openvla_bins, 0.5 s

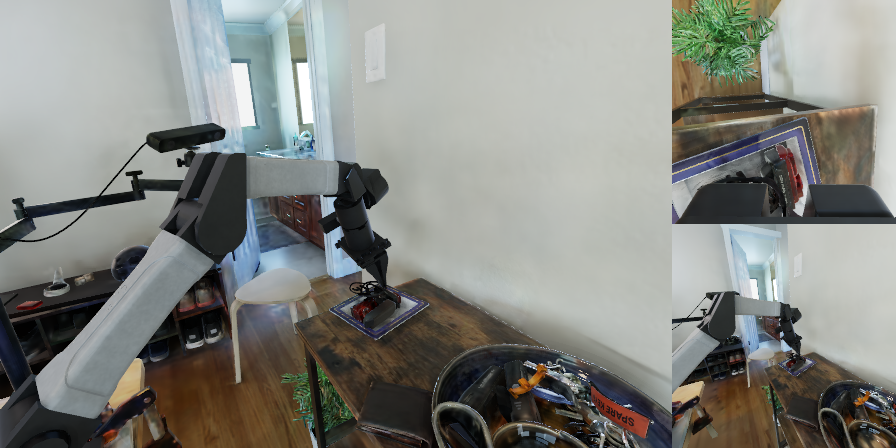R 97 122 687, 29 77 57, 84 -49 24, 3. Camera 410, -8 -95 -31

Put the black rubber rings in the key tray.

128 128 128 128 127 127 0
